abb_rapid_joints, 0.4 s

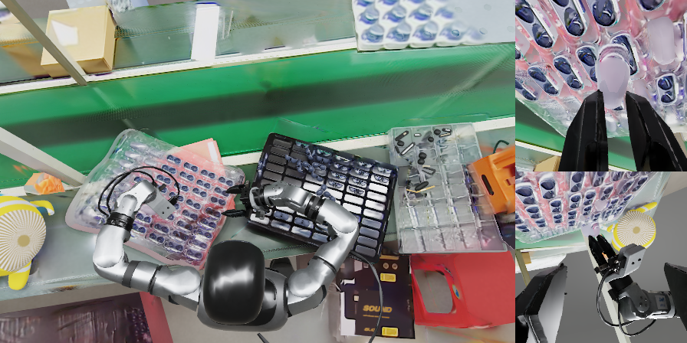R joints -75 -49 69 -8 -96 -26 -25, 244 67 188, -5 89 -46, -94 11 31, 69. L joints -78 93 -81 4 19 -27 -57, 279 309 130, 22 16 -96, -73 68 -5, 16. Camera 42 -28 1139, 30 1 -95, 3 -100 0
T_ROB_R: MoveAbsJ [-75.1,-48.6,68.7,-7.9,-96.1,-25.8,-24.9], vmax, fine, tool0;
T_ROB_R: g_MoveTo 69.4;
T_ROB_L: MoveAbsJ [-78.4,93.4,-81.5,4.5,18.7,-26.6,-57.5], vmax, fine, tool0;
T_ROB_L: g_MoveTo 15.8;

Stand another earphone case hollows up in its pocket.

T_ROB_R: MoveAbsJ [-75.1,-47.7,70.3,-6.8,-96.0,-24.4,-24.3], vmax, fine, tool0;
T_ROB_R: g_MoveTo 70.0;
T_ROB_L: MoveAbsJ [-84.3,92.0,-76.4,-3.8,9.7,-48.9,-52.5], vmax, fine, tool0;
T_ROB_L: g_MoveTo 10.1;
